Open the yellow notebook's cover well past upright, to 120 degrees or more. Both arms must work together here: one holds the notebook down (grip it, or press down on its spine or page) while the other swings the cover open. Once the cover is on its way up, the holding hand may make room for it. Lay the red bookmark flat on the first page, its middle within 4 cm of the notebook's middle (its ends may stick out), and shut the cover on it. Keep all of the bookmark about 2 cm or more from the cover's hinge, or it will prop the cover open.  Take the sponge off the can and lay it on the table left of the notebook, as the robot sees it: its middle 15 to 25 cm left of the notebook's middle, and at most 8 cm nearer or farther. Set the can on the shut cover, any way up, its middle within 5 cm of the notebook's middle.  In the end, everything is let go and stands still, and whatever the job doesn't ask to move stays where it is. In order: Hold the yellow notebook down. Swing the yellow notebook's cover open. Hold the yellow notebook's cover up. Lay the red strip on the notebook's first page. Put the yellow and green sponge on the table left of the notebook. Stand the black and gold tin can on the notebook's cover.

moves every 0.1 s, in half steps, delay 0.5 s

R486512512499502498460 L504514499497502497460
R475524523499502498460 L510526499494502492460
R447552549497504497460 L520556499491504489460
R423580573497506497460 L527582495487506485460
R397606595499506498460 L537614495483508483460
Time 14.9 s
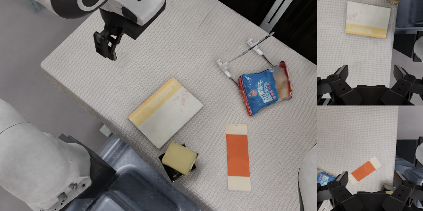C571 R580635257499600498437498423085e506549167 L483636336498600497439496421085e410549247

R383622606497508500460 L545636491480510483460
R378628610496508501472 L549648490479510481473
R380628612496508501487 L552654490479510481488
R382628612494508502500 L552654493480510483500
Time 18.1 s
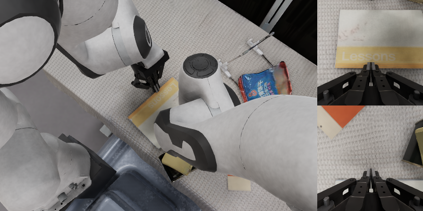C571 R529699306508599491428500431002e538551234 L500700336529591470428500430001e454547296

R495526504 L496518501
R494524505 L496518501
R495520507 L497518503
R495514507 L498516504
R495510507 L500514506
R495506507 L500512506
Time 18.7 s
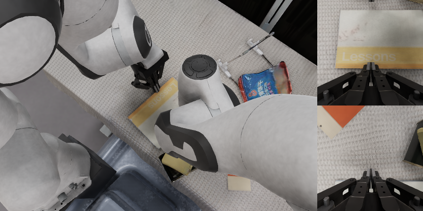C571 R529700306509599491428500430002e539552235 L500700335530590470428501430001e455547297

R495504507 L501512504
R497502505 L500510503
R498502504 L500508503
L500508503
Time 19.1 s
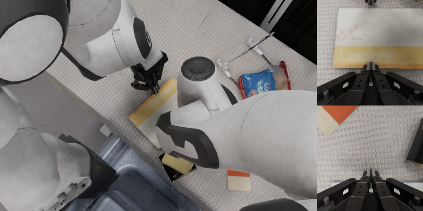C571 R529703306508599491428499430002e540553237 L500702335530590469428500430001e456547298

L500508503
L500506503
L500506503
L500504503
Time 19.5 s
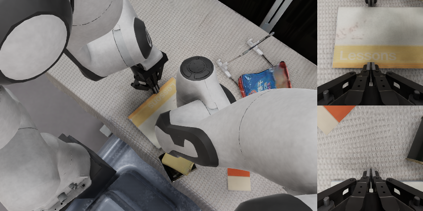C571 R528704307508599491428499430002e540554238 L500702335530590469428500430001e457548298

hold
hold
hold
R494502505 L498502501
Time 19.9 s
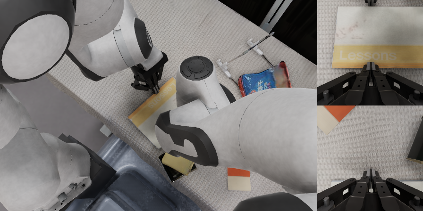C571 R528704307508599491428500431002e540554238 L500703335530590469428500430001e457548298

R489502509 L498504501
R488502513 L498506501
R489502512 L498508501
R492502509 L498508501
R492502509 L498508501
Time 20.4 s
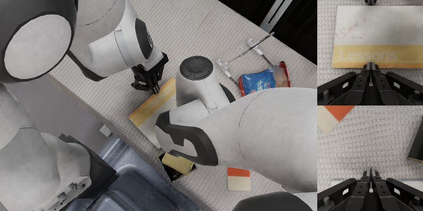C571 R528704307508599491428500431002e540554239 L500703335530591469428500430001e457548299

R492502509 L498508501
R492500509 L498508501
R492496506 L500508500
R492490506 L502508499
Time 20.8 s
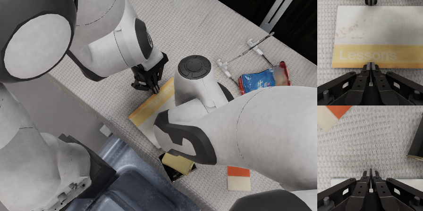C571 R527704308508599491428500431002e539554239 L500703335530590469428500430001e457548299

R493484504 L503508497
R493476501 L505508496
R490468501504500505499 L505508496
R489460499506500508499 L505508496
R487450500513500512499 L505508496
R486442502517500517499 L505508496
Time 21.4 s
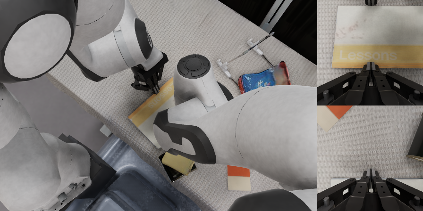C571 R527704308509599491428500431002e539554239 L500703335530590470429500430001e457548299

R483434504526500522499 L503508495
R481432505531500524499 L503508495
R478430511536500527499 L503508495
R473430515537500529499 L503508495
R467428523539500527499 L500506497
R461430528539500525499 L500504500
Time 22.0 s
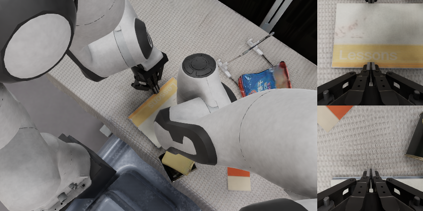C571 R527702308505600492428498431002e540553236 L500703336530590470429500430001e457548299

R450430540536500522499 L488486510497502500499
R441430545531498518499 L477470519495502497499
R436436548519498510499 L454446544485502489499
R449440548507498502499 L431422564476502481499
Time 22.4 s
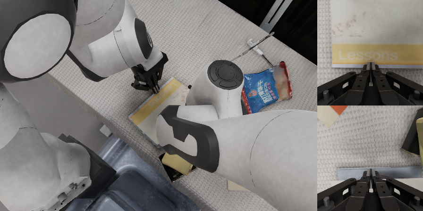C571 R526694309490599505427496431002e539549228 L500703336530590470429500430001e457548299

R457450554 L423406573470500473499
R454460560 L421400571467500467499
R448480559 L441416547470500468499
R441500560 L460438523472502473499
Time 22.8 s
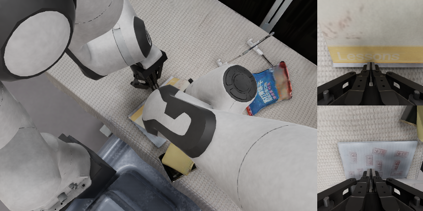C571 R516683318476594523428498431002e537546223 L499702337530590469428500430001e456548300

R446522553 L477466501481506484499
R450536550494500502499 L488488489488508495499
R466540537494500502499 L493498485490508501499
R478538529 L493498485493508501499
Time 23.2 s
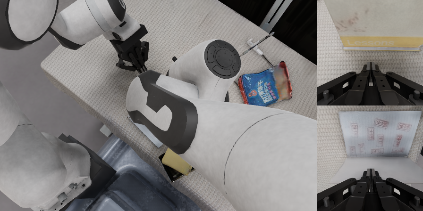C571 R506674329476593527428501431002e535547225 L489692349543580458430500429001e450548304

R494524515 L493496488494506502499
R505512506 L493494488496506501499
R513502497 L491494489497506503499
R515496493 L492494494
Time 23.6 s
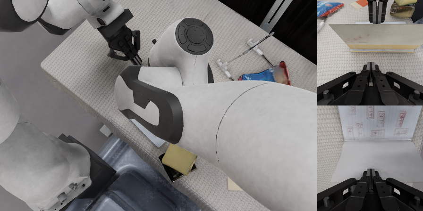C571 R496674339476593526428501431002e536550233 L486687352551572453430502428001e447549307

R515496490 L495494497
R515496490 L496496498
R514496488 L499496498
R514496488
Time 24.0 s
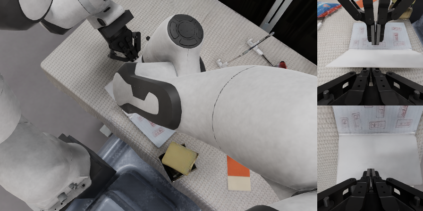C571 R492678343474593525428498431002e537554239 L486687351550571450429501429001e448549308

R511496488 L502496499
R508494488 L502496499
R508496488
R505496491
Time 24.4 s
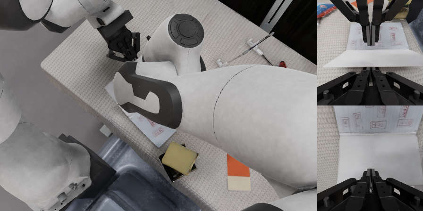C571 R493678343475593525428499431002e537555240 L485687351549571449428500431001e448549308

R505498493
hold
hold
hold
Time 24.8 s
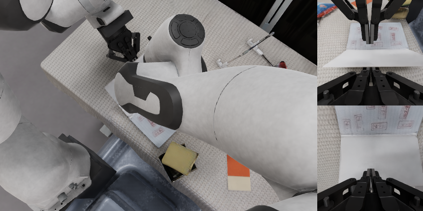C571 R494678343475594525428499431002e537554239 L485687351549571449428500431001e448549308

R497502503
R494502502
R494500502
R494500502
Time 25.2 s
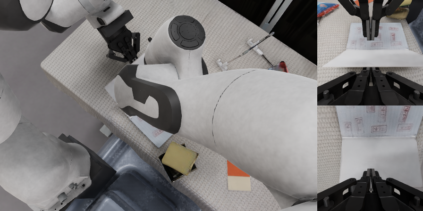C571 R495678342477594525428500431002e537553238 L485687351549571449428499431001e448549308

R494500502
R497500503 L499502496
R498502504 L499502496
R498502504 L499502496
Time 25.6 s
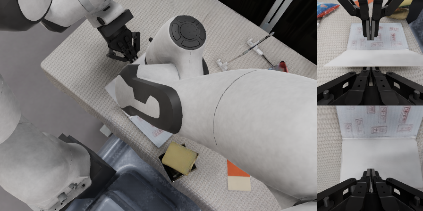C571 R495678342477594525428500431002e537553238 L486686351549571449428500431001e448549307

R498502504
R498502504
R498502504
R498502504
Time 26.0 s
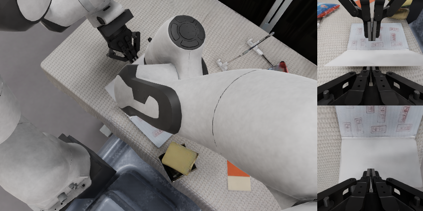C571 R494678341477594525428500431002e537553238 L486686351549571449428500431001e448549307

R498502504
R497502503
R514500488496508498499
R531498474493516498499
R566494445489528496540
R598488418486534493540
R629486386485540489540
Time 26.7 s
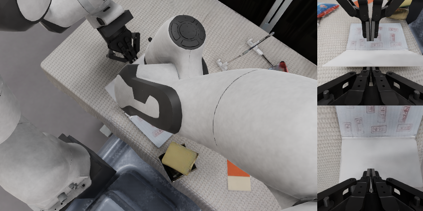C571 R495678342476594525428500431002e537553238 L486686350549571449428499430001e448549307

R647484364484544487540
R652486351484546484540
R652490346483546483540
R651496347483546483533
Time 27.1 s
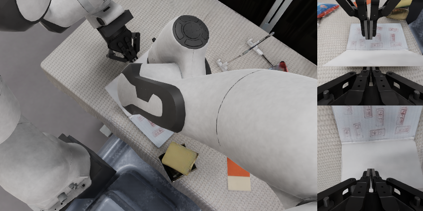C571 R498679340477595522423496436009e537552236 L486686350549571449428499430001e448549307

R652498351483548486522
R652500354484548487510
R649502357484548487500
R641522363485548489500
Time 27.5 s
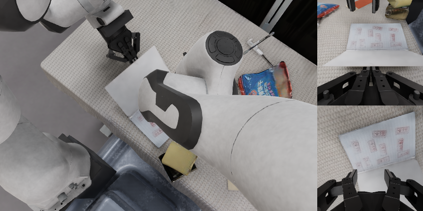C571 R518679325484597517411493455058e534547225 L486686350549571449428499430001e448549307

R632542368485546489500
R606574390485540489500
R584598414488534489500
R551608446495522491500
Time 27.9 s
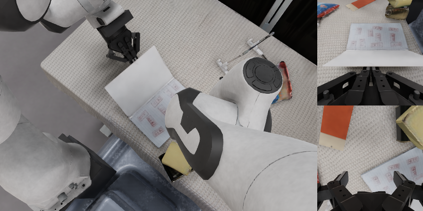C571 R540681305492599509403494476085e530543215 L485686350549571449428499430001e448549307

R527612470499512498500
R510596487503506503500
R505578493504504505500
R503550503
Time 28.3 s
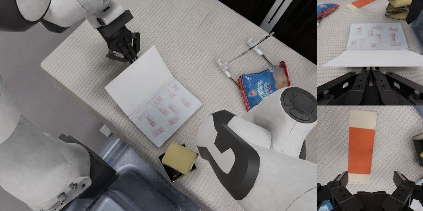C571 R559687287498600501400498498085e532543212 L486686350549571449428499430001e448549307

R501528510
R499510511
R499502511505500496500
R498498510506500495500
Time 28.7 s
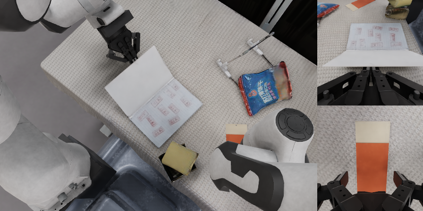C571 R565702281500600498400500505085e545546220 L486686350549571449428500430001e448549307

R498498510505500496500
R499498508505498496500
R499498508505498496500
R499496508506498498500
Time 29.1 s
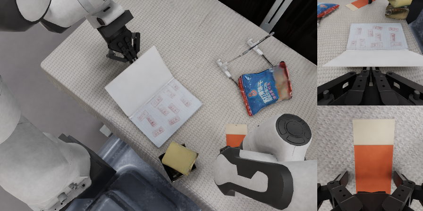C571 R565708280498600497400498506085e551550225 L486686350549571449428500430001e448549307

R498498504
hold
R500500494
R499500493
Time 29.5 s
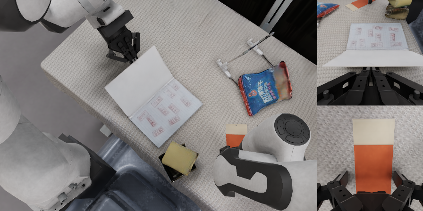C571 R565708280499600498400499506085e551550225 L486686350549571449428500430001e448549307

R499500493
R498500494
R499500496
hold
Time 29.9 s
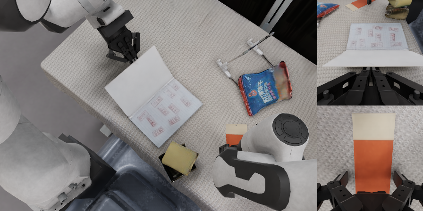C571 R565707282500600500400500505085e551550225 L486686350549571449428500430001e448549307

hold
hold
hold
R497496500
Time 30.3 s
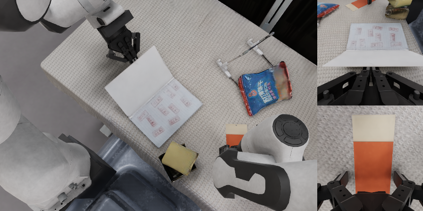C571 R565707282500600500400500505085e551550225 L486686350549571449428500430001e448549307

R493494498500502500500
R493494498
R494494500
R494494500
R496494501
R496494501
R496494501
R496494501
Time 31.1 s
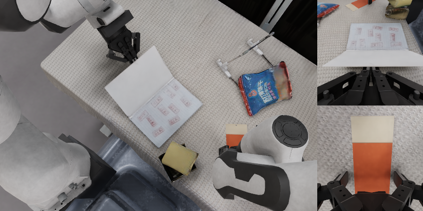C571 R565708281499600500400499506085e551550225 L486686350549571449428500430001e448549307

R496494501
R497494500
R499496498
hold
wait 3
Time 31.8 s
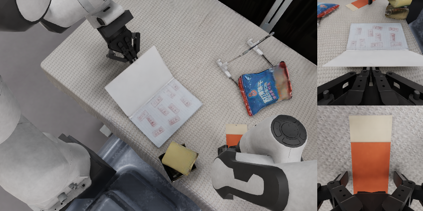C571 R564707282499600500400499506085e551550225 L486686350549571449428500431001e448549307

hold
hold
R502500499499500498491
R502500499499498498491
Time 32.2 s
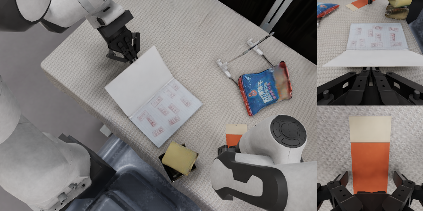C571 R564707281500600500400500506085e550549225 L486686350549571449428500431001e448549307

R502500499499498498492
hold
hold
hold
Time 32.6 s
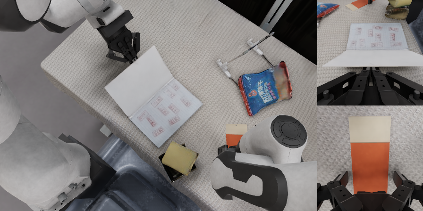C571 R564707281500600500400500507084e550549225 L485686350549571449428500431001e448549307

hold
hold
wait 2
R501500502500500500490
R501500502500500500490
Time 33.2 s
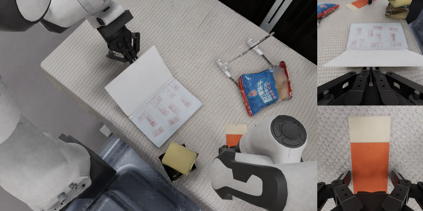C571 R564707281500600500400500506076e550549225 L485686350549571449428500431001e448549307

R501500502500500500491
R497504503
R496504501
R496504501
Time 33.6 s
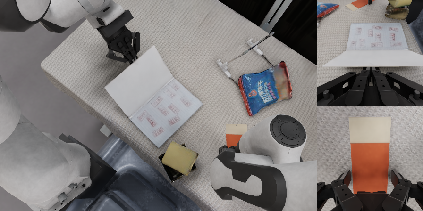C571 R564707281500600500400500506075e549549225 L485686350549571449428500431001e448549307

R496504501
R497504503
R497504503
R498504501
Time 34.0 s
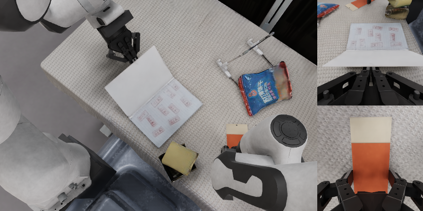C571 R565706281501600500400501506066e549549224 L486686350549571449428500431001e448549307

R498494501
R500484500
R501464502501502502460
R506442500501502502460
R512414498502500499460
R513392494502500496460
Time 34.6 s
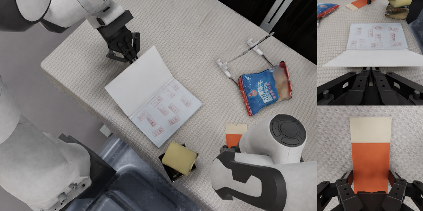C571 R564706281501600500400501505066e549549224 L486686350549571449428500431001e448549307

R515410490500498494460
R511436485502498493490
R509466482
R506488482
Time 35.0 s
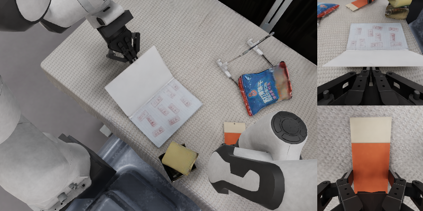C571 R562704282498600499400498507065e547548222 L486686350549571449428500431001e448549307

R503496485
R502496490
R505494493
R506492498
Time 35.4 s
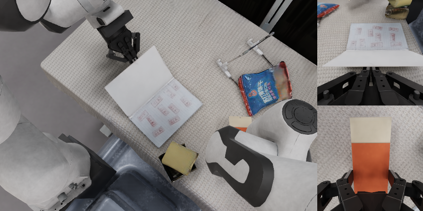C571 R564692283500600499400500506065e536543214 L486686350549571449428500431001e448549307

R504492499
R503494500
hold
hold
